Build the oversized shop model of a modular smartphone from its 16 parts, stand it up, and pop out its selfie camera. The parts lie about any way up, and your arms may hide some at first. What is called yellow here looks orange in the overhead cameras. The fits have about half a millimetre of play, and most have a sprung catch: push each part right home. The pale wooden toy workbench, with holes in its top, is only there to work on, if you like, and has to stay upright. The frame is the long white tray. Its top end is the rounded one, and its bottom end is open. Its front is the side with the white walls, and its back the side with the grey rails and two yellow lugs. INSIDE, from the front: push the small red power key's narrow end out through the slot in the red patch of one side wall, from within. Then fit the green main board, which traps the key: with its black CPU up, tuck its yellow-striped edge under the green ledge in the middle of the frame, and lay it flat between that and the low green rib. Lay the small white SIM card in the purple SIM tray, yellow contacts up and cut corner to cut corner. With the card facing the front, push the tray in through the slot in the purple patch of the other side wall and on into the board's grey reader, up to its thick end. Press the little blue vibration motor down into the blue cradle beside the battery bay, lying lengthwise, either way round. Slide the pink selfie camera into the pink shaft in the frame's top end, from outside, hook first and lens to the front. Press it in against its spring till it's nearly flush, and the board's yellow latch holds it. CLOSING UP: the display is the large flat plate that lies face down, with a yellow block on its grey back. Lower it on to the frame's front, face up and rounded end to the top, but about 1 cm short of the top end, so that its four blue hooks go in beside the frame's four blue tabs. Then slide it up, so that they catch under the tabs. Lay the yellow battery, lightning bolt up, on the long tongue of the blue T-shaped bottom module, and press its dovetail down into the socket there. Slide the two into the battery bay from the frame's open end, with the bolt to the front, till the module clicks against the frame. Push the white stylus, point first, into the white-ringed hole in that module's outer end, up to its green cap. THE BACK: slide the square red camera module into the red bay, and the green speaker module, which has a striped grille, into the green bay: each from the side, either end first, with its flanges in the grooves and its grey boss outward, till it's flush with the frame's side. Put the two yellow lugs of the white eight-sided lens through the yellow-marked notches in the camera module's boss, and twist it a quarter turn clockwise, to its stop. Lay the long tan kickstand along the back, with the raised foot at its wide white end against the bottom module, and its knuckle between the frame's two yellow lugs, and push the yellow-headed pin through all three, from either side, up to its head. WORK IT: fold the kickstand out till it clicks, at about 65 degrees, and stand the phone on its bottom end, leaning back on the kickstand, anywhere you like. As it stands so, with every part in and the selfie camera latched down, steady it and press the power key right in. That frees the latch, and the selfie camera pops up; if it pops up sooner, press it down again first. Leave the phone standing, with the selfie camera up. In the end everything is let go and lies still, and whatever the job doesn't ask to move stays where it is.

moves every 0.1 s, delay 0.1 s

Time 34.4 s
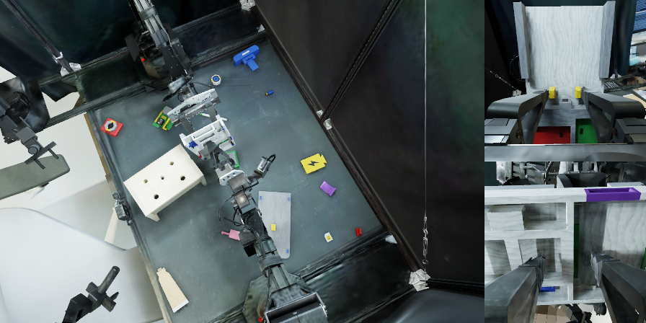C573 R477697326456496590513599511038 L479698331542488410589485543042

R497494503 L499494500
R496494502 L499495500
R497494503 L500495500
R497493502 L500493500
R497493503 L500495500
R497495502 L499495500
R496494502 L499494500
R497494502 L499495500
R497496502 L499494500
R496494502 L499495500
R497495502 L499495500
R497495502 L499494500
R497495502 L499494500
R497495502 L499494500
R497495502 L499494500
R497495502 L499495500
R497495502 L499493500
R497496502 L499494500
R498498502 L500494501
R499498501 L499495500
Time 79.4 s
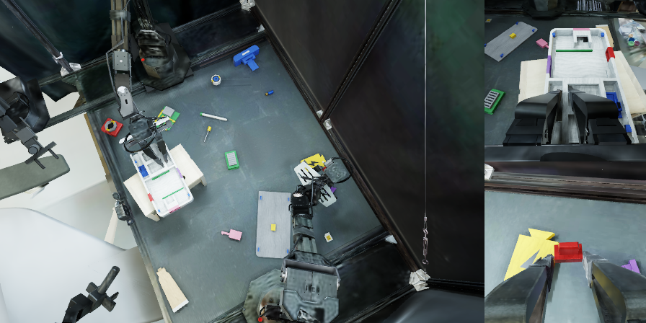C573 R566747321553562558564515425023 L444720319540557428587502550007

R467482535504482500490 L500501501500499500494
R468482531503484500490
R469483528503485500490
R469482527503486500490
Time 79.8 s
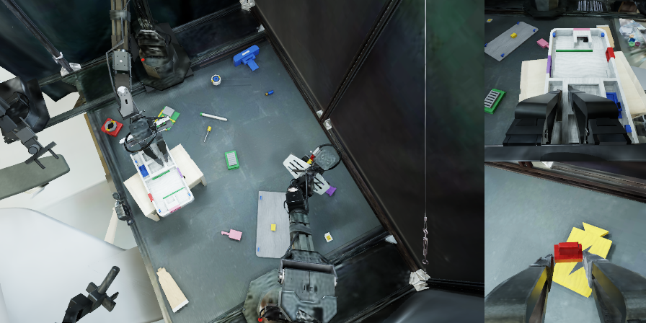C573 R556744330540562567577517438023 L444720319541557429586502550007

R469481527504486499490
R465481527504484499490
R461480527503483499490
R462481525503483499490
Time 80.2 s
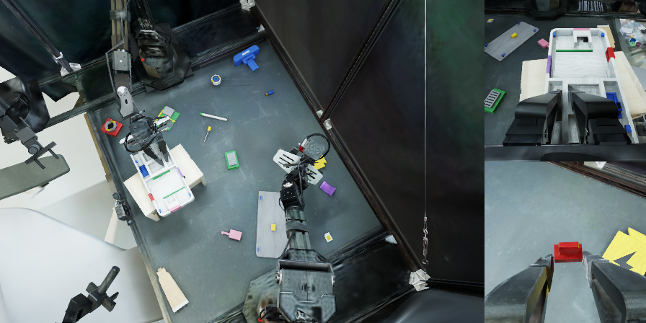C573 R546741336529561574586517452023 L444720319541557429586501551007

R460480524503483499490
R458479523503482499490
R461479521503484499490
R459479518502483498490
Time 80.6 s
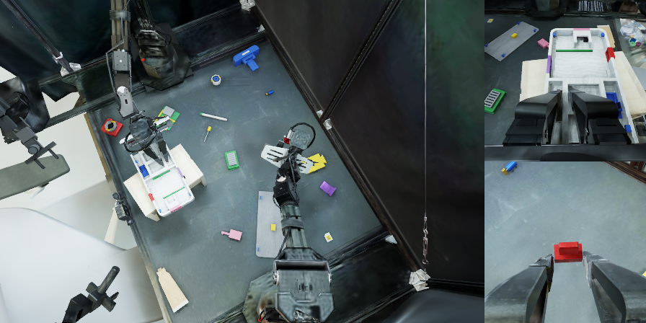C573 R534738342514561578594517470023 L444720319541557429586501551007

R457479517502482498490
R460479515503484499490
R459478514503484499490
R457478512503482498490
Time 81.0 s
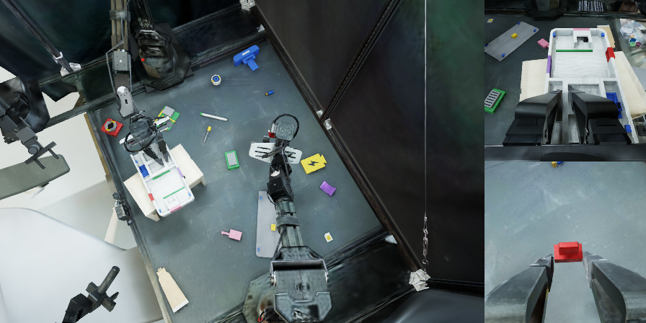C573 R523734346500561580598515489023 L444720319541557429586501551007

R460479511502484498490
R459479509502483497490
R457478507502482497490
R461480506502484497490
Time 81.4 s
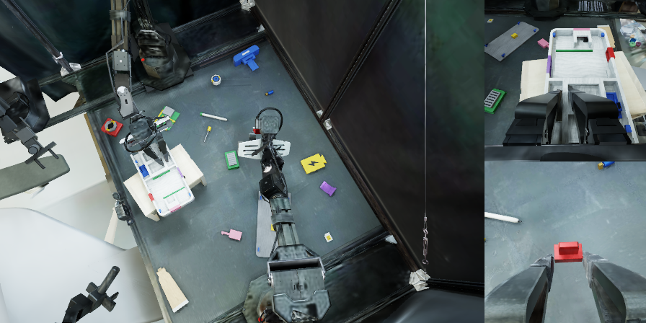C573 R511731347486561578599513508023 L444720319541557429586501551007

R461479504502484497490
R463479503502485497490
R465479503503486497490
R473482503503490499490
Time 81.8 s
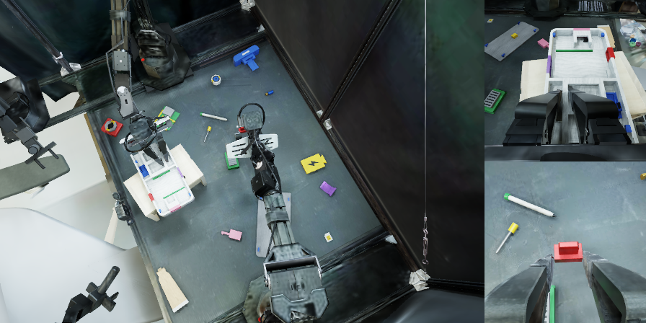C573 R500728347475563574596508526023 L444720319541557429586501551007

R477483502503491499490
R479484502502492499490
R480484502502492499490
R481484502503493499490
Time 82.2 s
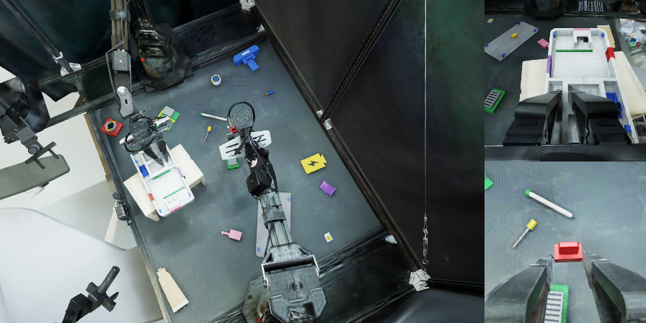C573 R494726346470564571594506535023 L444720319541557429586501551007

R483483502503494499490
R483484502503494500490
R484484503503494500490
R484484503503495500490
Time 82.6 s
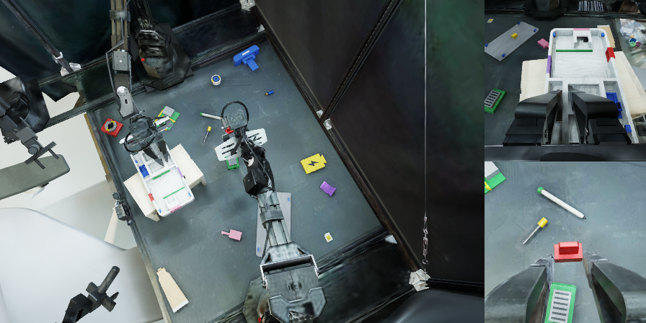C573 R491725345467565568591504540023 L444720319541557429586501551007

R486485503503496500490
R488485503503497501490
R490486504503498501490
R492486504503498501490
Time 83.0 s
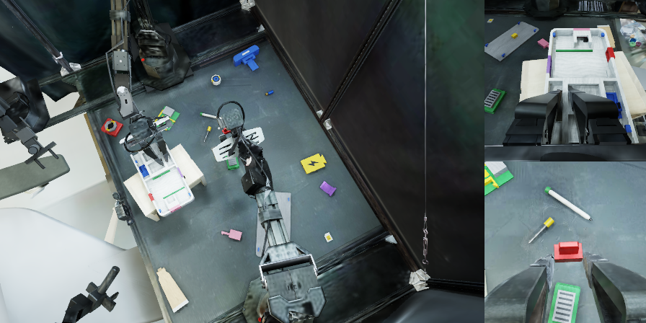C573 R489725345465565567590503544023 L444720319541557429586501551007

R492486504503499502490
R492486504503499502490
R492486505503499502490
R492486505503499501490
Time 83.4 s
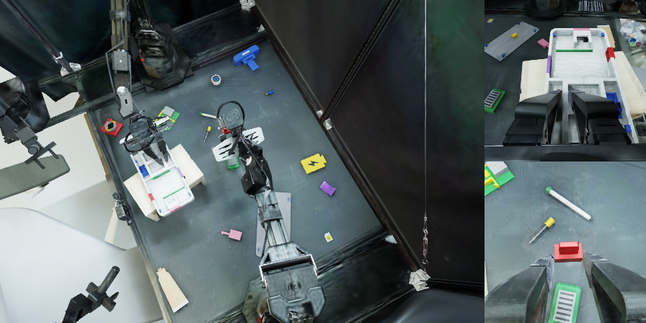C573 R489725345465565567590503544023 L444720319541557429586501551007

R493486505503499501490
R493486504503499501490
R492486504504499502490
R492486504503499502490
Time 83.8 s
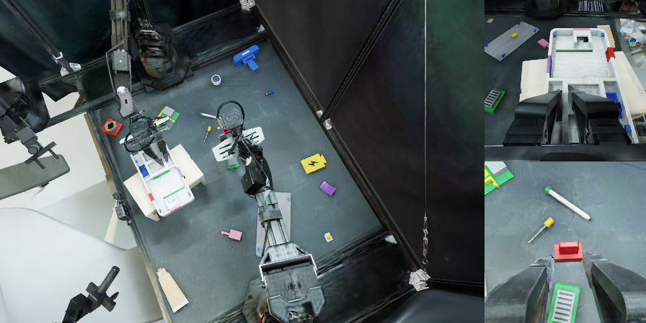C573 R489725345465565567590503544023 L444720319541557429586501551007

R493486504503499502490
R492487504503499501490
R493486504503499502490
R493487504503499501490
R492487504503499501490
R494487504503499501490
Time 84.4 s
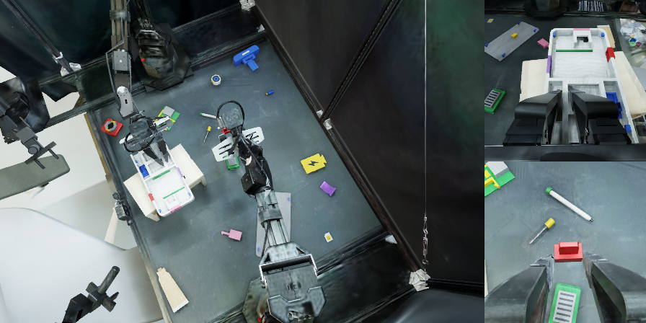C573 R489725345465565567590503544023 L444720319541557429586501551007

R493486504503499502490
R492486504503499502490
R479482499503491499490
R465479494502484496490
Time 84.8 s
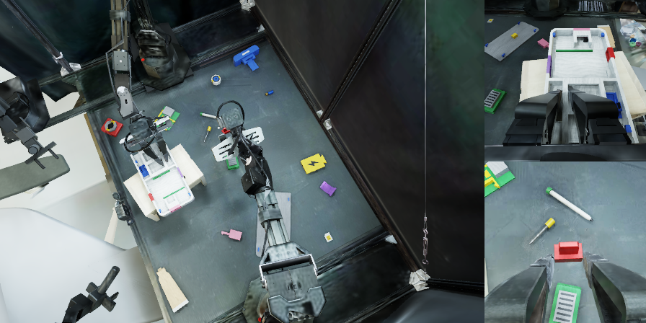C573 R489725345464566567589503545023 L444720319541557429586501551007

R467479495503486496490
R464478493503484496490
R463478490502482494490
R460476486502479492490
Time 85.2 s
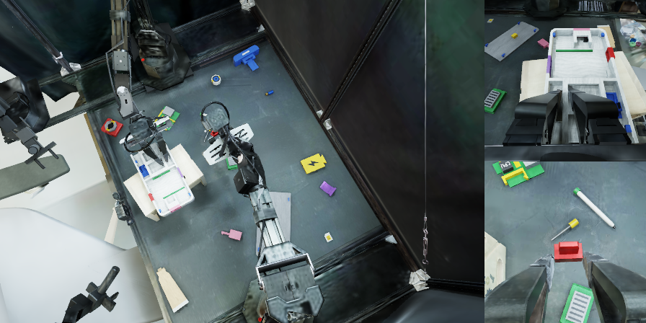C573 R480722342458569559580498560023 L444720319541557429586501551007

R459476483502478492490
R462477481502478491490
R465476480502479490490
R468477479502479489490
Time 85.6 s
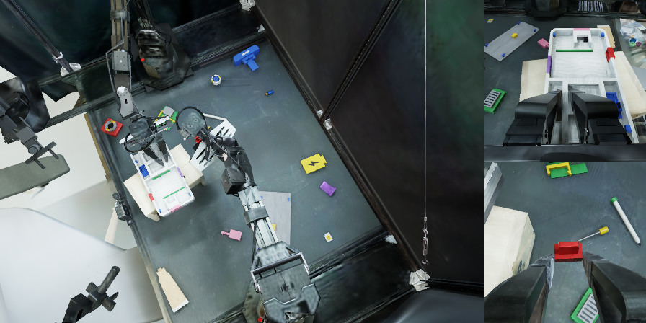C573 R469718335453575547562490578023 L444720319541557429586501551007

R469476478503479489490
R472475478503479489490
R475476477503480488490
R479475477503481487490
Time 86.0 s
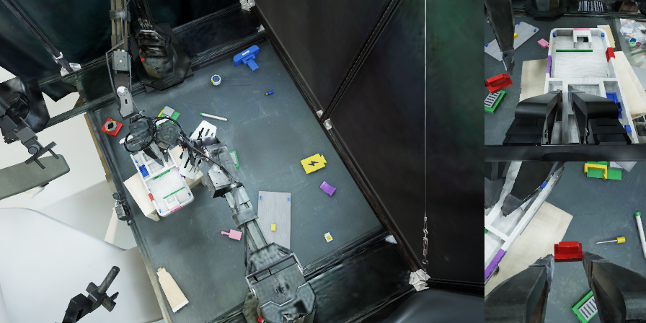C573 R461713328456582535539482590023 L444720319541557429586501551007

R481474476503481487490
R483473476503481487490
R486472476503482486490
R488474479502485488490
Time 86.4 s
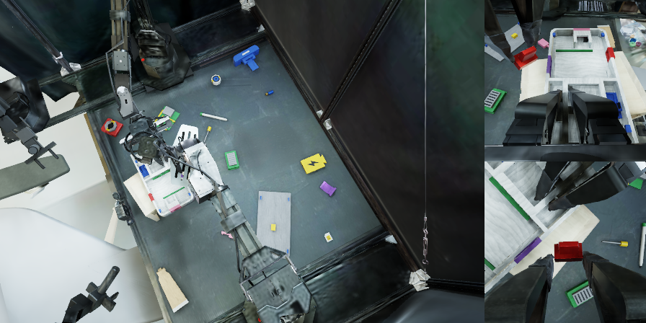C573 R458708320465590527515477596023 L444720319541557429586501551007

R491476483502488490490
R493477485503490492490
R493477486503491493490
R494471481504489489490
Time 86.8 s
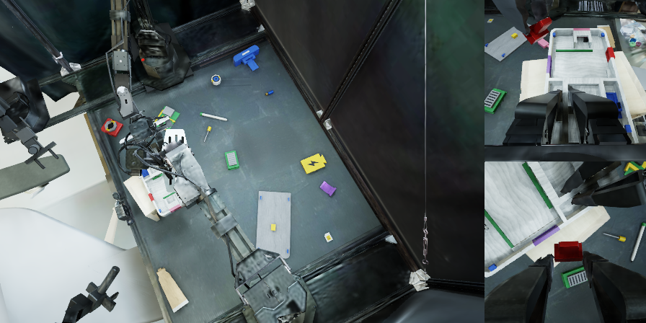C573 R457703315475594524498475597023 L444720319541557429586501551007

R497465477504487485490
R497467476503487483490
R497471478503488483490
R493487486502489482490
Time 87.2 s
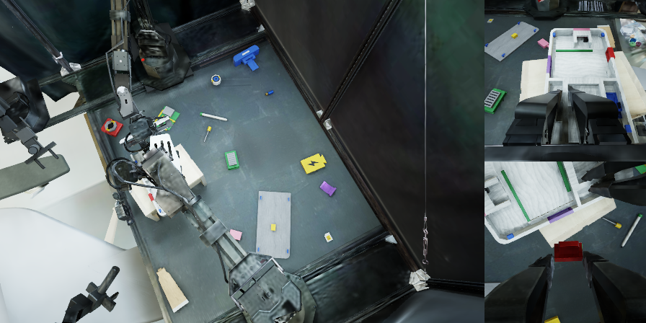C573 R458695309492597524481475595023 L444720319541557429586501551007

R488500491501490481490
R484510494500491481490
R482512494500491481490
R482512493500491480490
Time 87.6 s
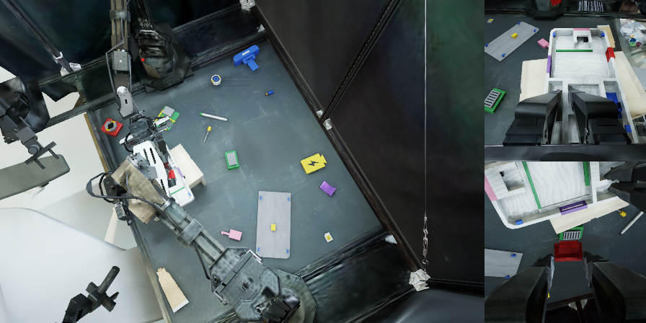C573 R455698306515596524465483592023 L444720319541557429586501551007

R481511491500492480490
R480510489501492480490
R481508488501493482490
R486501490502495488490
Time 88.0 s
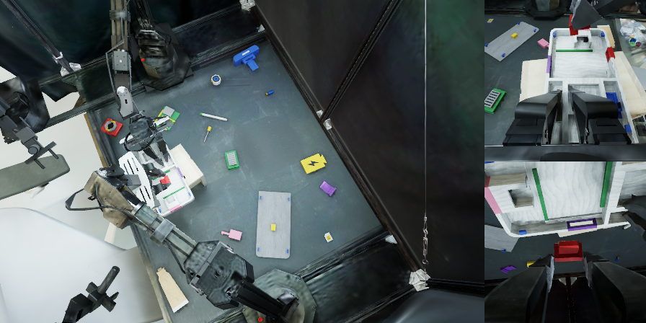C573 R449705304538589525455495589023 L444720319541557429586501551007

R488500491502497493490
R490500493502497496490
R490501493501497498490
R490499493501498499490
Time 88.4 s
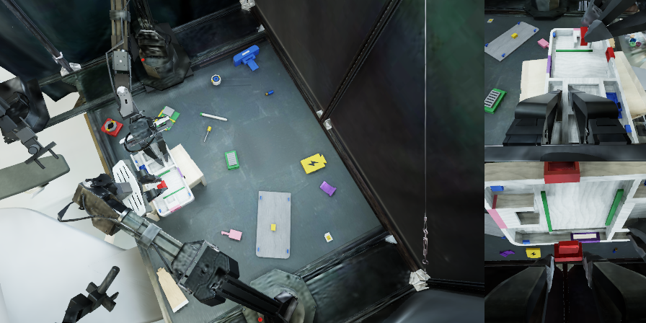C573 R446709303548584527451499587023 L444720319541557429586501551007

R492498493501498499490
R493495494
R493495494
R493497494
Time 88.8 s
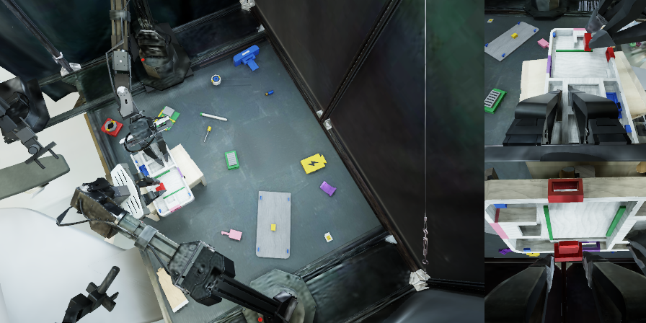C573 R445711302550582528450501587023 L444720319541557429586501551007

R492498494
R493498494
R495496494
R496494494
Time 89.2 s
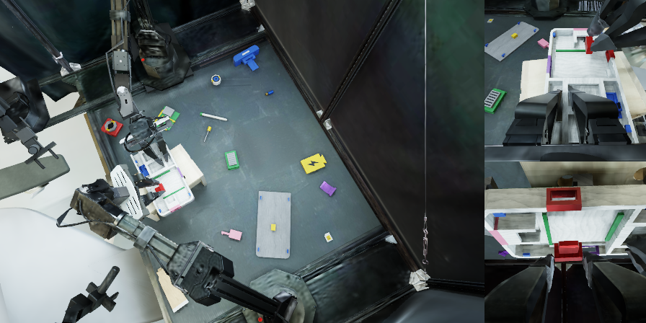C573 R444713301550582528451500587023 L444720319541557429586501551007

R496494494
R496494494
R496493495
R496493494
R496493495
R496492495
R496493495
R496493494
R496493495
R496493495
R496492495
R496492495
R496493495
R495493494
R496492495
R496492494
R495494494
R494497493
R493500493
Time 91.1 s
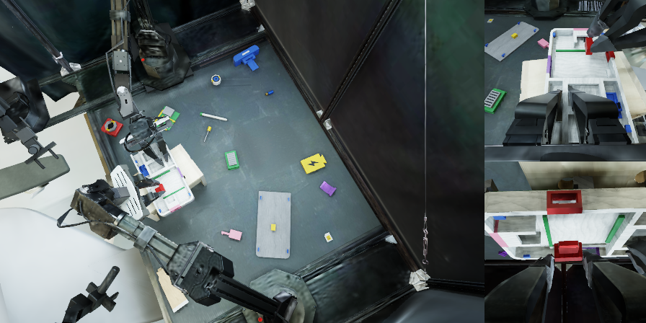C573 R444713301550582528451500587023 L444720319541557429586501551007

R493502493
R492501492
R493501492501498501490
R493501492501498501490
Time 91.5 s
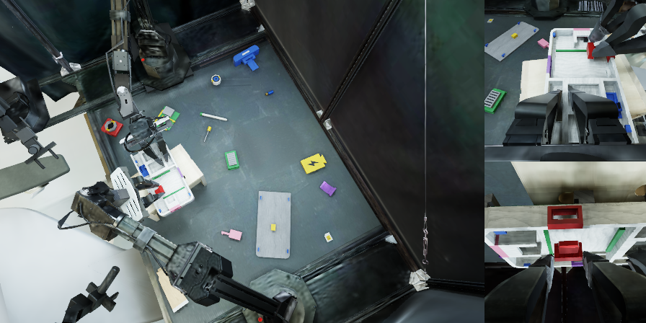C573 R443716301550582528451500587023 L444720319541557429586501551007

R492501492501497502490
R494499494
R495495495
R496492494
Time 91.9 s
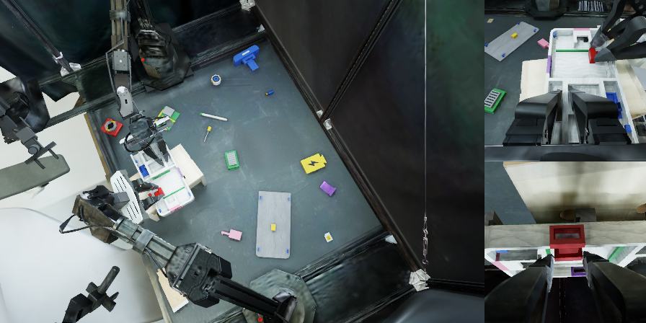C573 R442719300550582530449499586023 L444720319541557429586501551007

R496491494
R495491494
R496491495
R496491495
R496491494
R496491495
R496491495
R496490494
R496491495
R496490495
R497491495
R496490495
R496490494
R496491495
R495490494
R496490495
R496491495
R496490495
R495491494
R494491494
R492490492
R490491491
R489491491
R490491492
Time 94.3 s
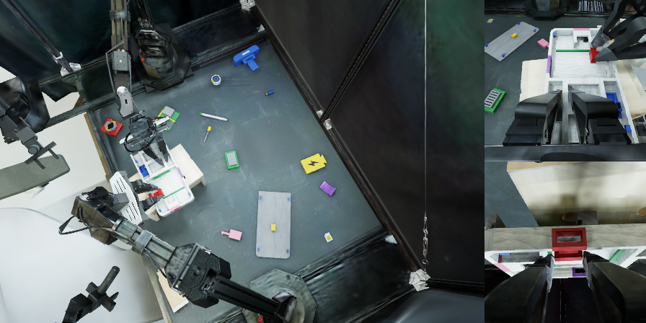C573 R441719299550581530449500586023 L444720319541557429586501551007

R491491492
R492491493
R492491494
R493491494
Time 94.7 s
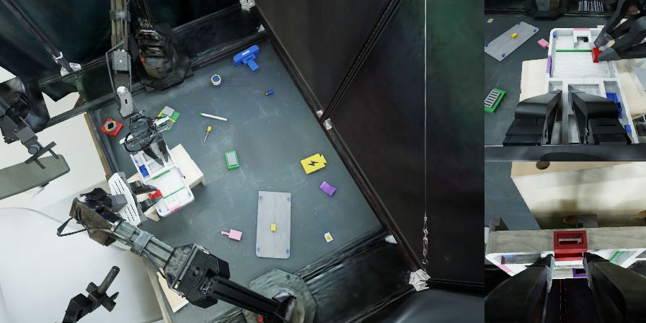C573 R441719299550581530449500586023 L444720319541557429586501551007

R493491495500499503490
R494491495
R494491495
R493491494500498503490
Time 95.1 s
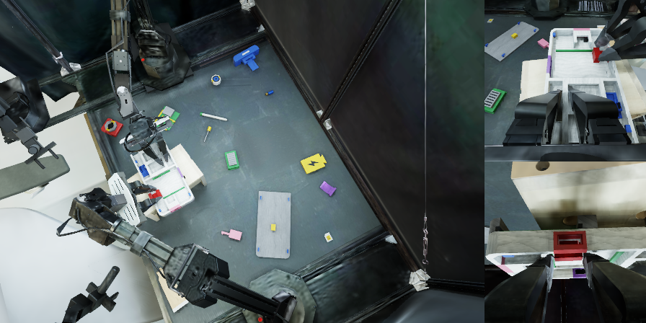C573 R441719298550581530449500586023 L444720319541557429586501551007

R494490495500499503490
R494490495500499503490
R494491495500499503490
R495491496
R494491495501498503490
R494490495501498503490
R495490495
R495490495
R494491494
R495490495
R495491495
R494490495
R494491494
R495491494
R495490495
R495491495
R495491495
R494490494
R493491494
R491490493
R489491492
R489491492
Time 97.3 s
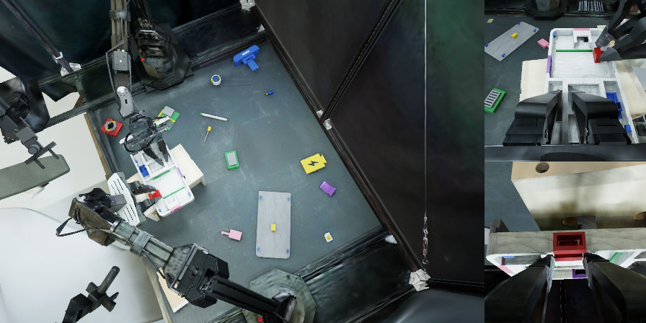C573 R440719298550581530449500586023 L444720319541557429586501551007

R490491492
R491491492
R491491492
R491491492
R491491493
R491491492
R491491492500498502490
R491491492
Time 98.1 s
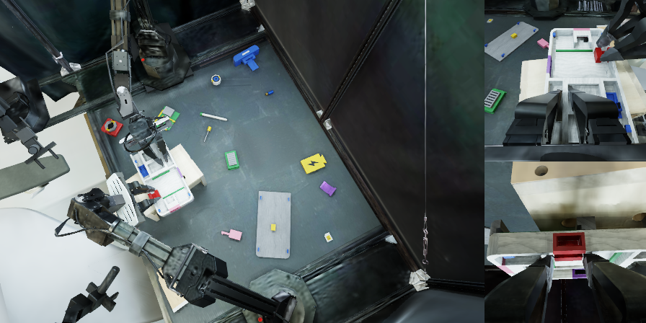C573 R440719298550581529450500587023 L444720319541557429586501551007

R491492492500498503490
R491491492500498503490
R492491493500498503490
R491491492500498503490
R491491492500498503490
R491491492500498503490
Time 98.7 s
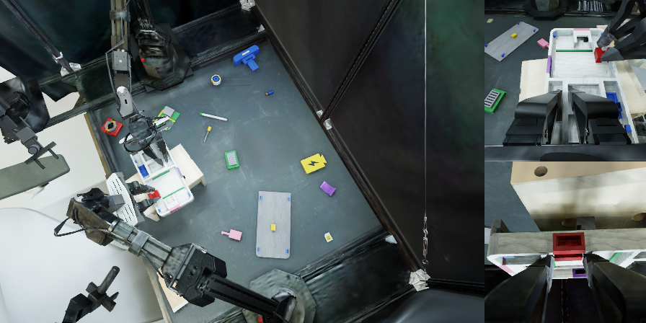C573 R439719298551581529450500587023 L444720319541557429586501551007

R491491492500497503490
R491491492500497503490
R492491492500497503514
R492491492500498503511
R492491492500498503509
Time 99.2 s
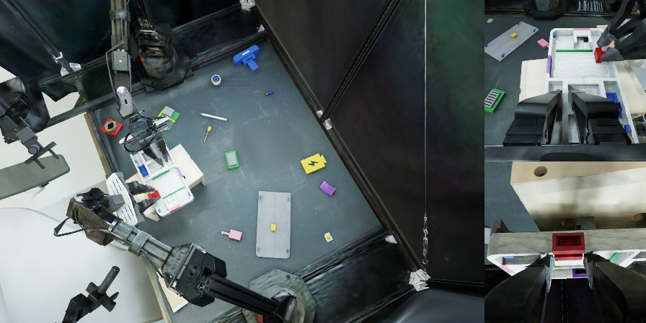C573 R439719298551581529450500587029 L444720319541557429586501551007

R492492492500498503500
R492491492500498503500
R492491492500498503500
R494491493500498503500
R496490495500498503500
R500490497498498504500
R504489499496498505500
R505490499491498509500
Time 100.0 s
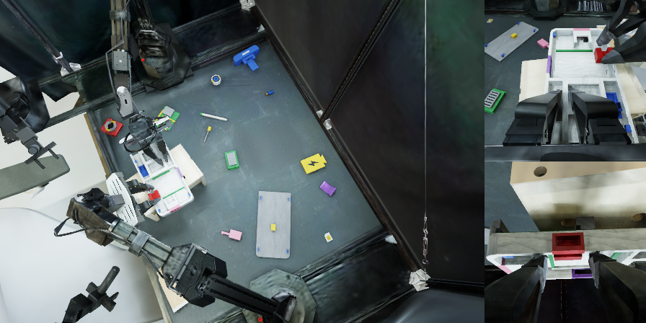C573 R439719298550582529450500586033 L444720319541557429586501551007

R504488499487499512500
R504488500484499515500
R502486500484499517500
R503486501485499518500
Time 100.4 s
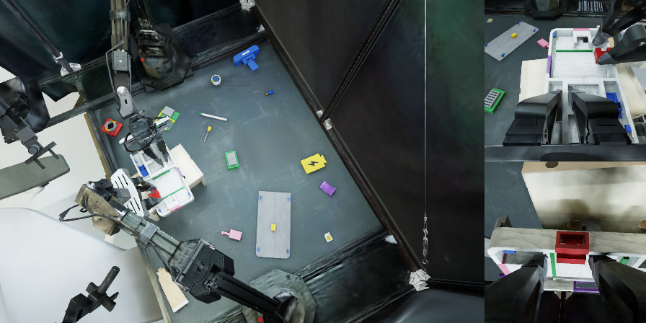C573 R441720298540590515448509585033 L444720319541557429586502551007

R504487502485499517500
R504487502486499518500
R503487501487499519500
R501485499489498521500
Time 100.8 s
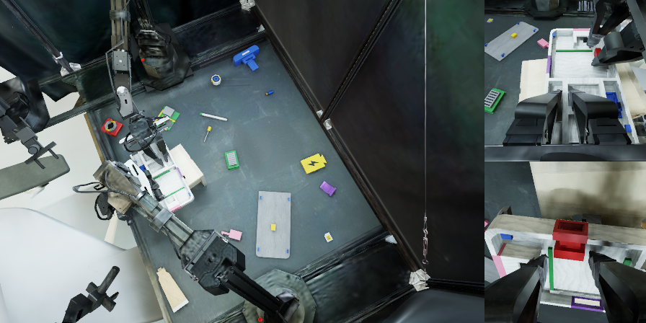C573 R443721300523597497446516583033 L444720319541557429586502551007

R500486498489498522500
R500486498491500522500
R501486499492501522500
R500487498493502523500
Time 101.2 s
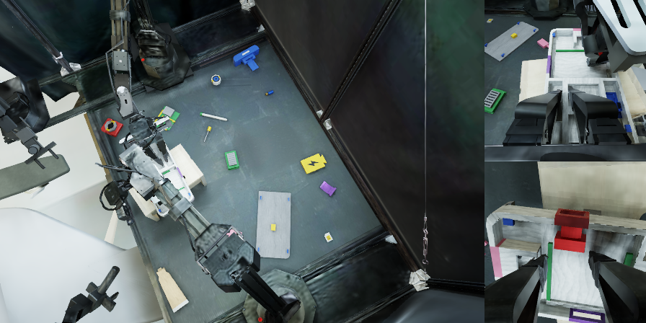C573 R444722301501599483443515581033 L444720319541557429586502551007

R499488499494504524500
R499488500495506524500
R499488500496507523500
R499488500497507521474
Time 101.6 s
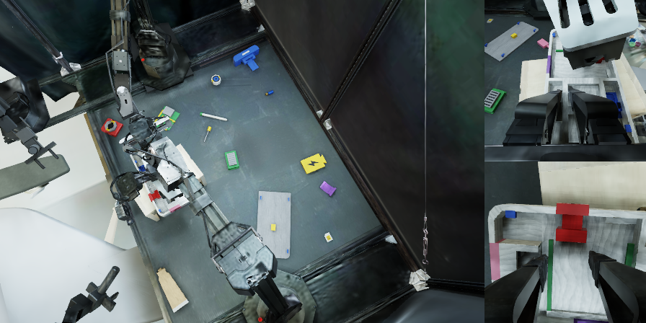C573 R445723301476594475445508583033 L444720319541557429586502551007

R500489501498508518474
R500489501499505513486
R497488500500503508500
R495487498501500505500
